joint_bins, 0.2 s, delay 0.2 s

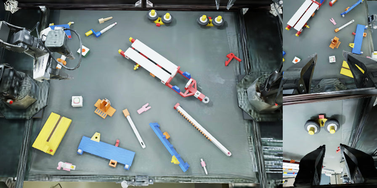R joints -71 19 -2 6 87 22, 353 -320 118, -27 0 -96, -6 -100 2, 32. L joints -2 -46 36 1 62 -3, -1 224 266, -1 -60 -80, -100 0 1, 60. Camera -362 5 993, 35 0 -93, 1 -100 0

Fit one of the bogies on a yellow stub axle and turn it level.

128 129 130 128 125 127 139 128 128 128 128 128 128 255
